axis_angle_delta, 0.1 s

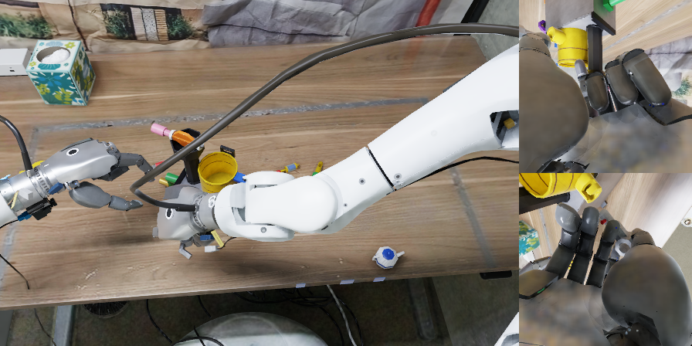R 367 97 144, -12 11 -99, 46 89 4, 24, tips -73 146 234, -74 182 232, -92 134 186, -105 129 163, -107 127 139. L 441 177 193, 6 -51 -86, 86 -41 30, 39, tips -74 136 220, -73 187 221, -36 153 135, -15 153 131, 1 157 123. Camera 23 -17 876, 55 -3 -84, -5 -100 0

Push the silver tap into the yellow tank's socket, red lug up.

right position: 0.0 0.3 -1.2; rotation: 0.89 -0.19 0.41 0.1; gripper: 0.0; index: 0.0 0.0 0.0; ring: 0.0 0.0 0.0
left position: 0.0 0.0 0.0; gripper: 4.1; thumb: 0.0 0.0 0.0; index: 0.0 -0.1 0.0; middle: 0.0 0.0 0.0; little: 0.0 0.0 0.0
